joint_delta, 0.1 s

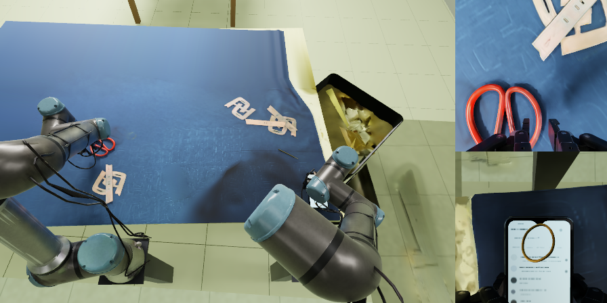R joints 46 -110 155 -135 -90 -39, 259 -414 29, 0 0 -100, 8 100 0, 78. L joints 101 -74 118 -135 -90 -42, 463 576 39, 0 0 -100, -80 60 0, 26. Camera -120 -37 1059, 49 0 -87, -1 -100 0

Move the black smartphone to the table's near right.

R487495508499499486460 L500500500500500500499
